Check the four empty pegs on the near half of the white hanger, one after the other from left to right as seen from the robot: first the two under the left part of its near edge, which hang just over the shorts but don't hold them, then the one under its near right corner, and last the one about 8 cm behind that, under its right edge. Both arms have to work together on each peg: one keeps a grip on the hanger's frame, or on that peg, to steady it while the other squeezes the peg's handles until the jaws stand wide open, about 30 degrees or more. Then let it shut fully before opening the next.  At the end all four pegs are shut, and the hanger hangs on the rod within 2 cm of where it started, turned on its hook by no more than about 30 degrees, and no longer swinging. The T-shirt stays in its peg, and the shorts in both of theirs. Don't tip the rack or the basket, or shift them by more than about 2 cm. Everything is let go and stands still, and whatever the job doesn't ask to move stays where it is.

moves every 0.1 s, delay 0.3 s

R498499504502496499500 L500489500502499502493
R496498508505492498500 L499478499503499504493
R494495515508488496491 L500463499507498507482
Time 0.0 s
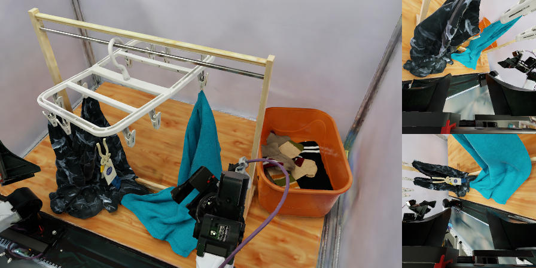C545 R495675371466551579564574479086 L394671392575527561557427462087

R492492522512484495491 L503453499510498508487
R492489523514484494493 L504460498510500508491
R491484527518485493491 L506462499510501509485
R490480531521486492492 L507462499511503511485
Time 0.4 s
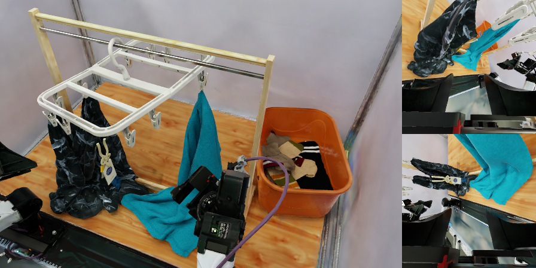C545 R495675372464551578565574483081 L393664393571527565561430463072

R490479530520488493494 L507465500510503510489
R487477533521492492490 L508463507510503510491
R485476535523497491490 L508465510509505511492
R485477532522500491492 L507467509508504509494
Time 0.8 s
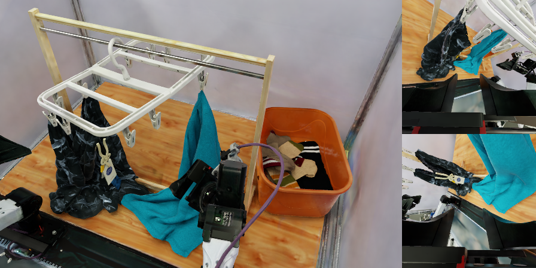C545 R492673378455544578570572499070 L394651393566526571568438460054

R486477528521504493492 L507465514509504509500
R488476526521508494493 L506465516508504509500
R488480521518508496495 L505467513508504508500
R487480515518509496493 L505466518509504508500
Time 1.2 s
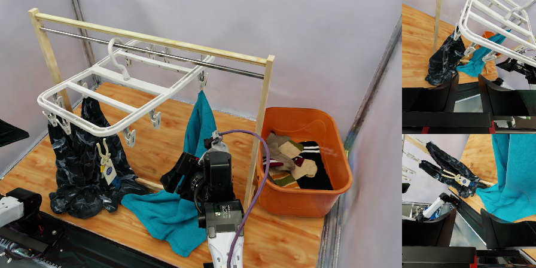C545 R485670384449536578574565518059 L395639397563526573573448455046

R488478513519511497494 L505469522508503509500
R490479510517510498495 L504472519508504508500
R490476507518510499495 L507473525507504509500
R492474505519512500495 L509478530506505509500
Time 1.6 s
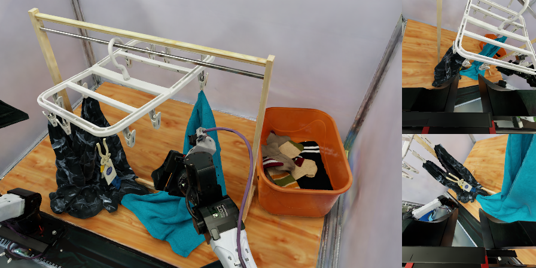C545 R478668386450529582578557527050 L397629402563526574576456451046

R492475503518511500500 L508481527505505508500
R490473499518510499500 L512488532504508509500
R494471500518513500500 L513494531503509509500
R493472500517513500500 L512495529504509509500
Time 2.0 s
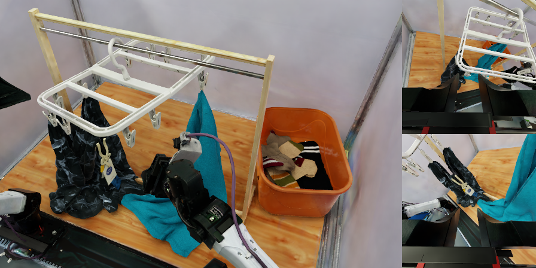C545 R469665384450519585580549536043 L398619413561527575578466448046

R492475499515512499500 L510496526505507507500
R496478502512513499500 L506495522506504506500
R497479502510512500500 L505496515506504504500
R499480501508510501500 L505495512506504503500
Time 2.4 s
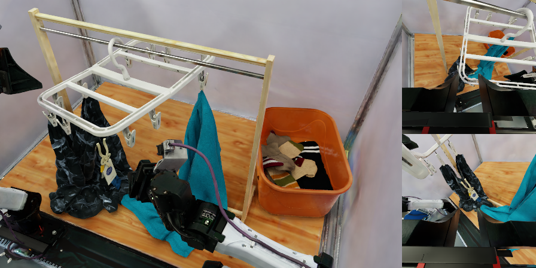C545 R464660381453509588581543539043 L402620422564534569577470443046

R500481501507508501500 L504494511506504503500
R501482500506507502500 L505495511505504502500
R500482499506506502500 L505496510505504502500
R498483498505505502500 L506495509505504501500
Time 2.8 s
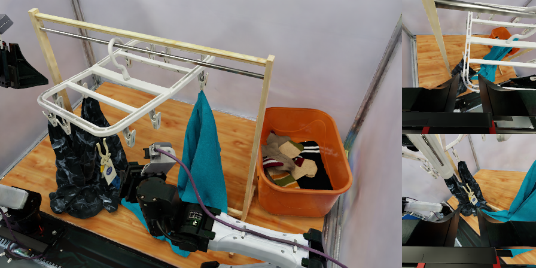C545 R461657380459503591585538537043 L403621427564536568577474441046

R497484498505504501500 L506495507505505501500
R499486499504504501500 L505495506504504501500
R501487500503503502500 L505496505503504500500
R503488500502503503500 L505495503503504500500
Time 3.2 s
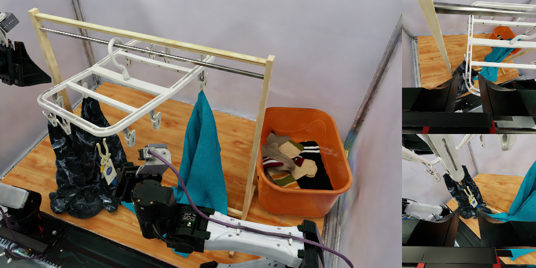C545 R459654380462499592586535536043 L404622430564538567577476440046

R503489500502502503500 L503494500504503499500
R503490500502501503500 L503493498504503499500
R502491499 L503492498504503499500
R502493499 L503494499503503499500
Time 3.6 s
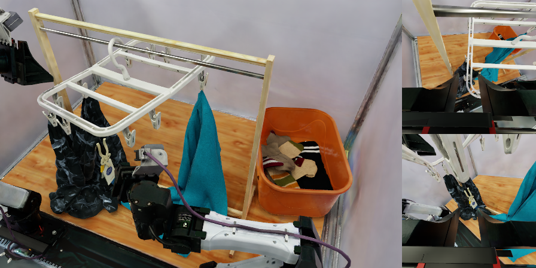C545 R459653380463498593587534535043 L404623432564539566576477440046

R501495499 L502495499503502499500
R501497500 L501495498503501499500
L500497499
hold
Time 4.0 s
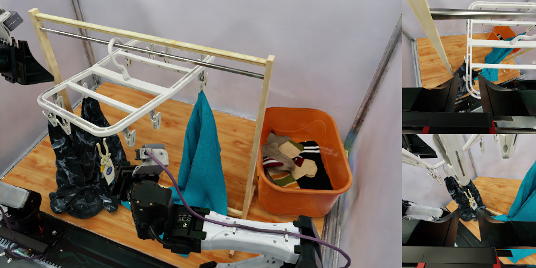C545 R459652380464496593587535535043 L405622432566538565575478438046

hold
hold
hold
R488494500502502498500 L502509503500500501500
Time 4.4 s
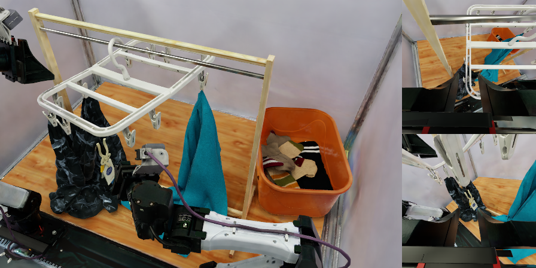C545 R459651380464496593587535535043 L405621432566536565574478437046

R476488499504504496500 L506517505501500501500
R465481498506505495500 L507521506
R458481498507506493500 L507518507
R464480499507507494500 L504510510502496499500
R467478503508508496500 L503508510502495499500
R469474507508509499500 L502508508501495499500
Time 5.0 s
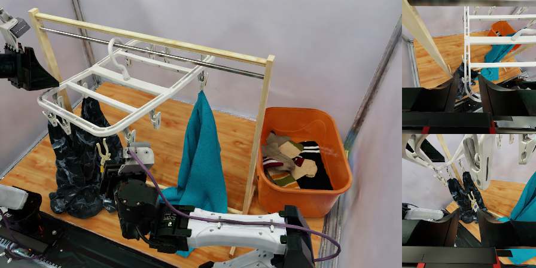C545 R448649379466494594590527534043 L408627431568538563572480434046

R471477509507508499500 L501507506500496499500
R468483512507508497500 L499504506499496499485
R469485515507508497500 L499502505499496499485
R470485516507507497500 L498501504499496499489
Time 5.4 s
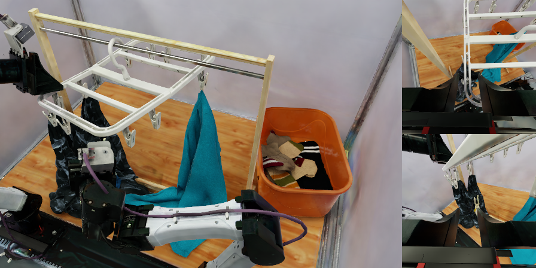C545 R437645380472490595593520530043 L409629432568536564573481434046

R469487519508508496500 L498502504499496499479
R468488519508508496500 L499503503498497499480
R466487519508508496500 L499503503498498500486
R466489521509508495500 L500502501499499500494
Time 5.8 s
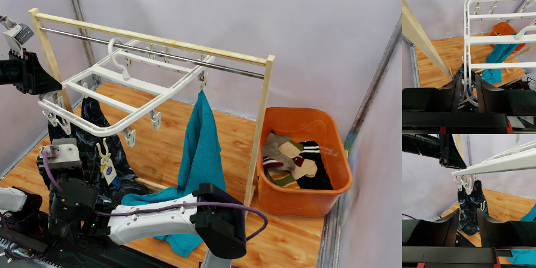C545 R423642383477484596596513525043 L409629432567535565573481435026

R471489522510508494500 L500502501499499500494
R476490522510508495500 L500502501499499500494
R483490518509506495500 L500501501499499500504
R490489517508505496500
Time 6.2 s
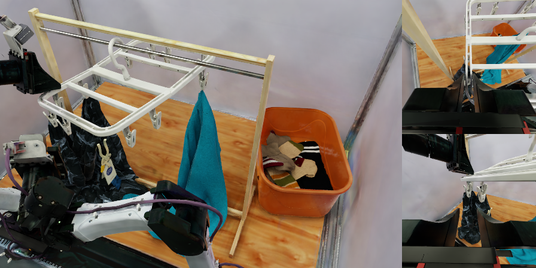C545 R411640388484478596598508518043 L408630433567535566574481436018

R496487517508504496500
R498486518509503496500
R497489518508503496500
R494492516508502495500
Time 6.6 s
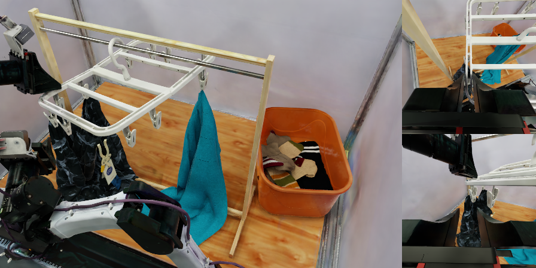C545 R406640392491474596599505511043 L409630433566535566574480436018

R492493513508501495500
R493493513508501494500
R494492513508501495500
R494492512507500495500
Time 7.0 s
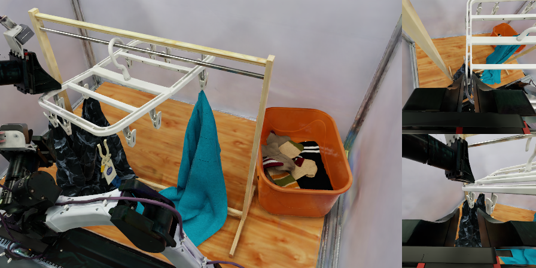C545 R407638396495471596600504506043 L409630433566535566574480436018

R495493509506499496500
R494494506505499496500
R494494505505498496500
R494495505505498496500
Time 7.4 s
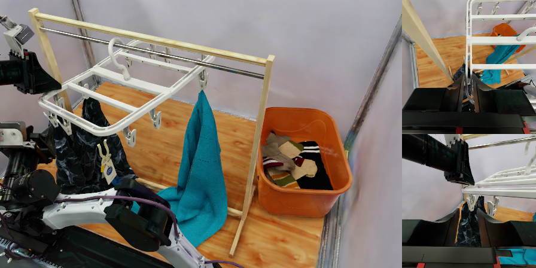C545 R406637399497469595600503504043 L409630433566535566574480436018

R494496505505498496500
R495498505504498496500
R495500503503499496500
R495502502501499496500
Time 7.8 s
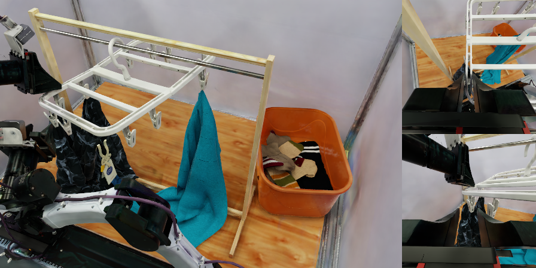C545 R406636399497467594600503504043 L409630433566535566574480436018

R496503500
R498503500
R500502500
hold
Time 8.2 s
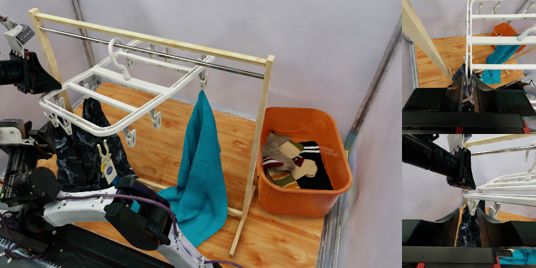C545 R405635400495464593600501506043 L409630433566535566574480436018

R501502500
hold
R501501500
hold
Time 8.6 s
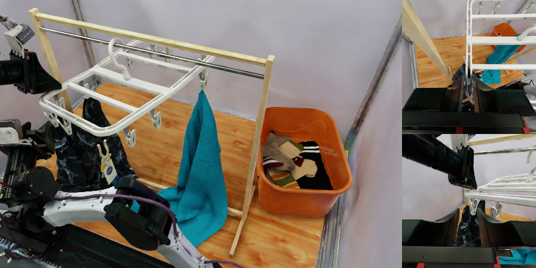C545 R405635400494465593600498506043 L409630433566535566574480436018

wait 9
R508502506501502500500
R515503513502503500500
R515502513502503501500
R513494517503502502500
R509486515503500505500
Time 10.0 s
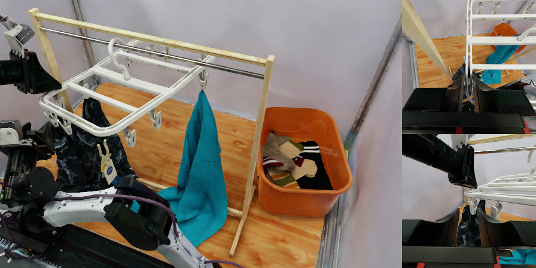C545 R405637401494465593600497506043 L409630433566535566574480436018

R505485514503499505500
R503485510503498503500
R501484509504498503500
R500483507504498503500
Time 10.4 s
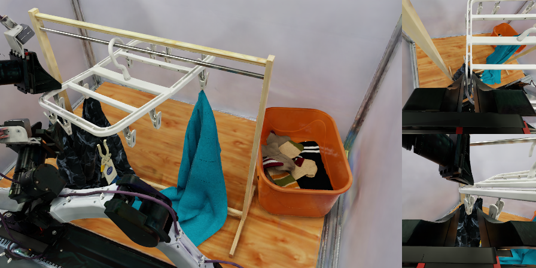C545 R408641406497466594600495501043 L409630433566535566574480436018

R500482508504498503500
R500482509504498502500
R499482509504497503500
R499481508504497503500
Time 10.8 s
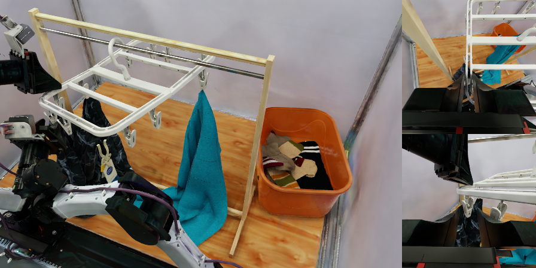C545 R408641410498466594600496501043 L409630433566535566574480436018

R498481505504497503500
R499480502504498503500
R499480500504498504500
R500481500504498504500
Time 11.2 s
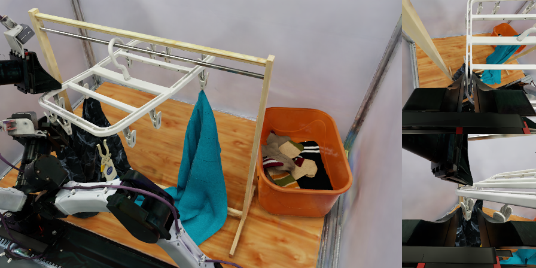C545 R408642413497467594600495501043 L409630433566535566574480436018

R500482500504498503500
R499483500504498503500
R500484500503498503500
R500489500502499502500
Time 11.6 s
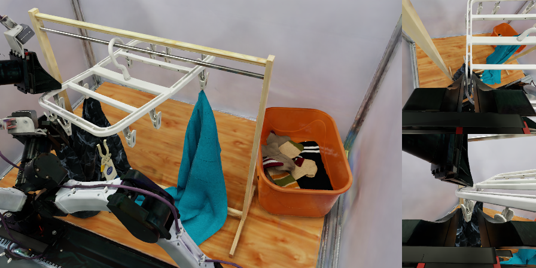C545 R408641413497466594600496501043 L409630433566535566574480436018

R501495500
R501497499
R501498499
R502498500
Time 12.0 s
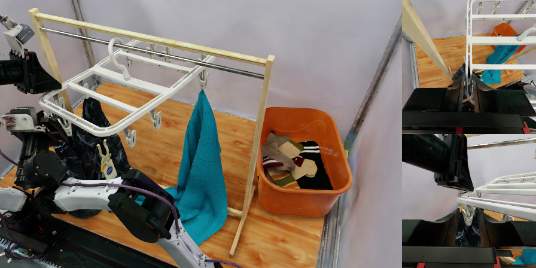C545 R408637413497464593600498503043 L409630433566535566574480436018

R502498500
R502499499
R502498499
R502498499
R502498499
R502498499
R502498499
R501498499
R502498500
R501499500
R501499500
R501499500
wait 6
R501500500500500500460
R501500500500500500460
R500500500500500500470
R499504499500500499482
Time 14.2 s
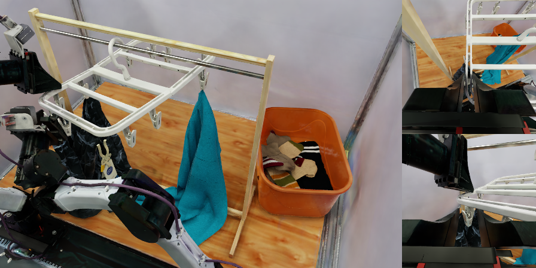C545 R408637413496463593600498503031 L409630433566535566574480436018

R499503499500500499483
R499503499500500499483
R499503500
R499503500
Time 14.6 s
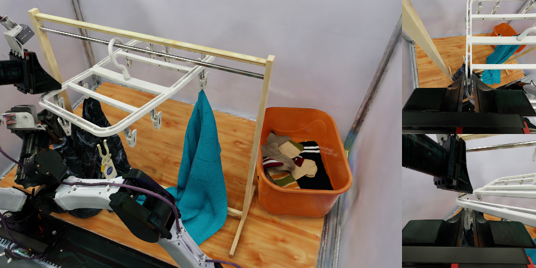C545 R408636413497463593600498503018 L409630433566535566574480436018

R500503500
R499503500
R500503500
R500503500
R500503500
R499503500
R500503500
R500503500
R500503500
R500503501
R500503501
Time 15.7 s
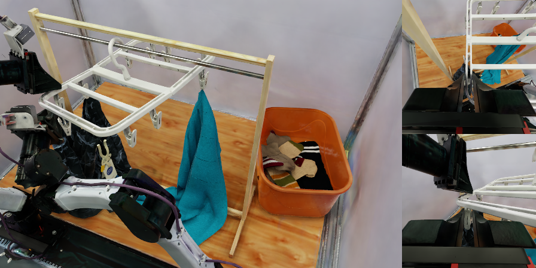C545 R408636413496462593600498503018 L409630433566535566574480436018

R500503501
R499503500499500500526
R499503500499500500526
R499502500499500500523
R499500501
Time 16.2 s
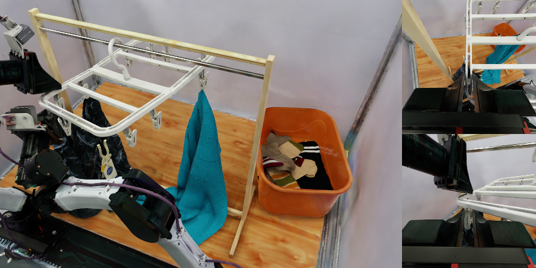C545 R408636413496462592600498503019 L409630433566536566574480436018

hold
R498499500
R498499500
R498499493
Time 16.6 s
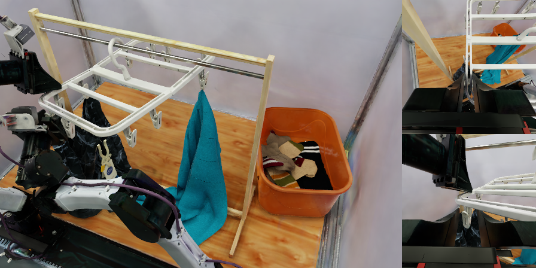C545 R409637413497463593600498502043 L409630433566536566574480436018

R499499487
R500499480
R500499472
R497499466501496500500
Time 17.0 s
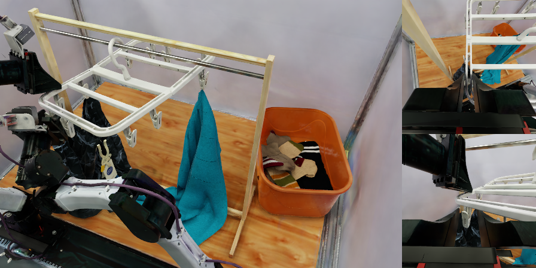C545 R409637413497463593600498502043 L409630433566535566574480436018

R496498463501493501500
R502497459501490501500
R509491455502487502500
R512485462502489504500
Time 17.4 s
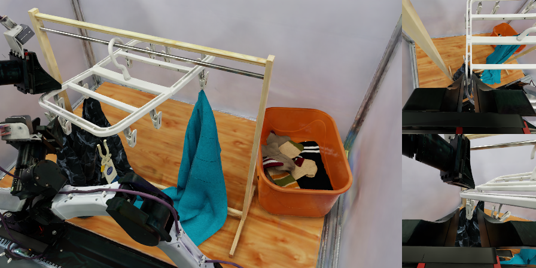C545 R406640404492464593600496507043 L409630433566535566574480436018

R522479468504487507500
R528478474505486507500
R527485479505487504500
R524480485506487505500
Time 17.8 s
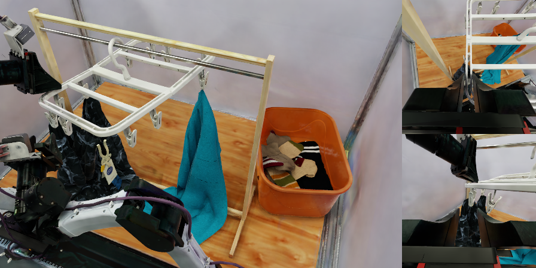C545 R409639393483465592598495517043 L409630433566535566574480436018

R517481490506488504500
R512489494506489500500
R508492497505491499500
R505494499505492499500
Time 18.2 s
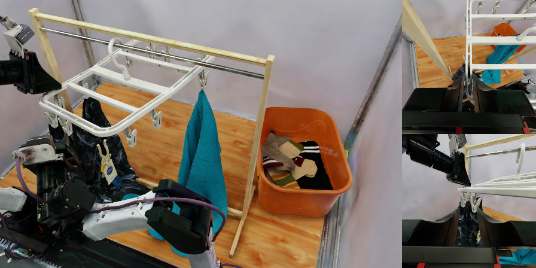C545 R420635389477461589597500525043 L409630433566535566574480436018

R503495501504494499500
R499497504503497498500
R496498506503499498500
R494498508503501498500
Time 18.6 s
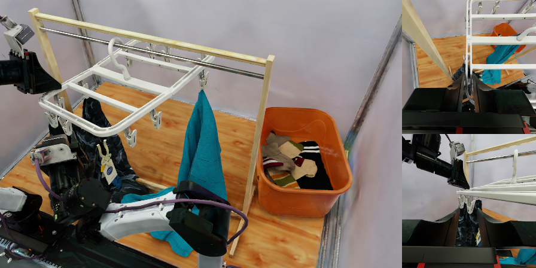C545 R424633388472458587595501531043 L409630433566535566574480436018

R494498509503502498500
R492498509502503498500
R492497506502502499500
R494495504
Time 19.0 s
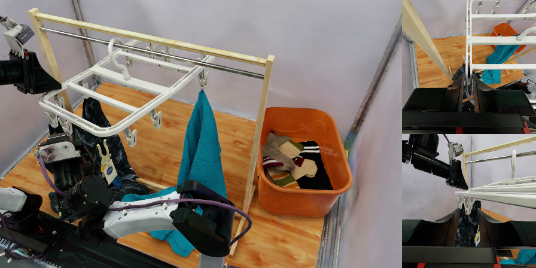C545 R425633390473458587595500530043 L409630433566535566574480436018

R496495503
R497494502
R497494502
R498495502
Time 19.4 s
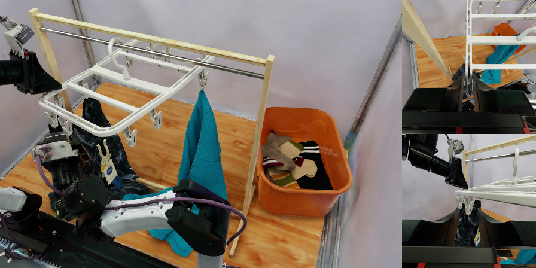C545 R424634391473459587596499529043 L409630433566535566574480436018

R499497502
R499498501
R499498500
R498499499
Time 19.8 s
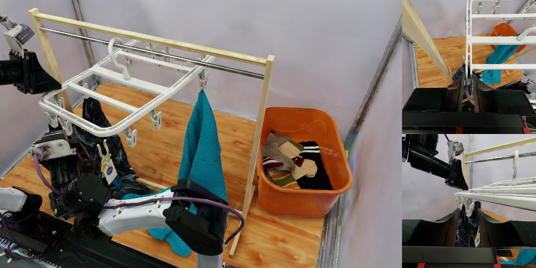C545 R423633391474458587596499528043 L409630433566535566574480436018

R498499499
R498500499
hold
hold
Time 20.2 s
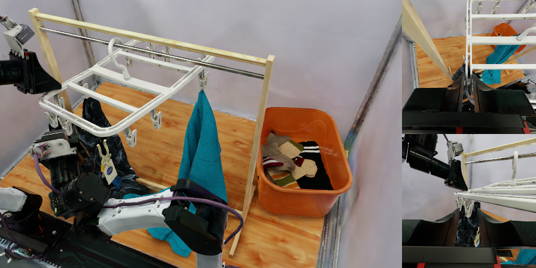C545 R423633392474457587596499528043 L408630433566535566574480436018

hold
hold
hold
R492500501500501500467
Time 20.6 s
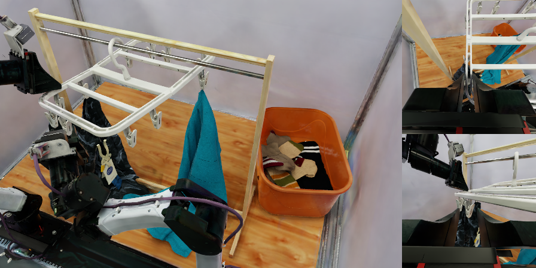C545 R423633392474457586596499528043 L408630433566535566574480436018

R486500503500502500467
R482501503500503500476
R485503503500503499500
R493502505499505499500
R500500507499506500500
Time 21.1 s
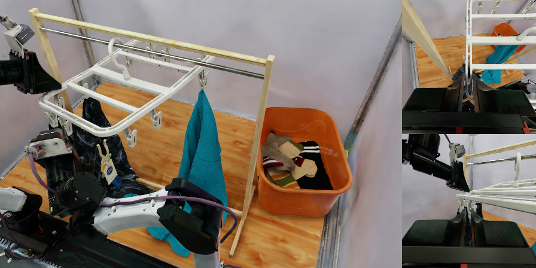C545 R419632392475456586596499528010 L408630433566535566574480436018

R503498509499507501500
R505501510498507501500
R505503512497508500500
R506505512497508500500
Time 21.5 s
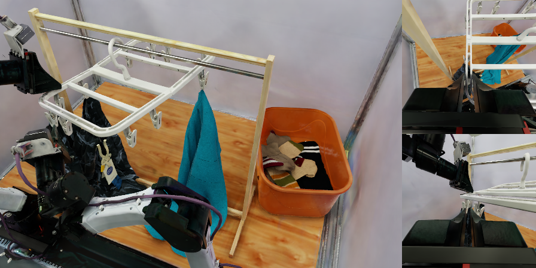C545 R415632393476455586597497526010 L408630433566535566574480436018

R506504509497506500500
R506505506497505500500
R507504504497504500500
R507504503497504500500
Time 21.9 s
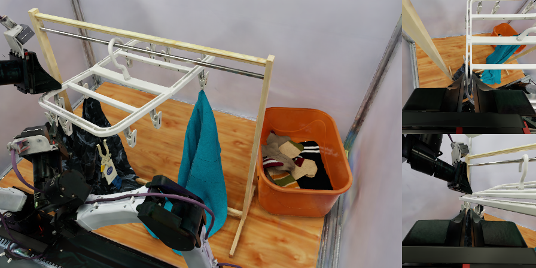C545 R415632396479455587598498522010 L408630433566535566574480436018

R506504503497503500500
R506504503497503500500
R505504503497503500500
R504503502
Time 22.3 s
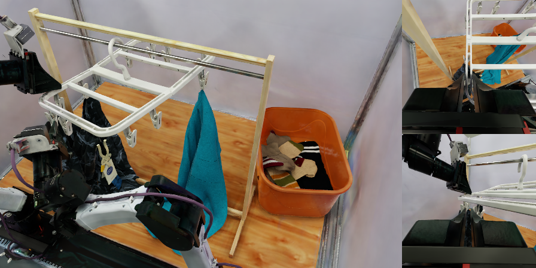C545 R415632396481455587598498520010 L408630433566535566574480436018

R502502502
hold
hold
hold
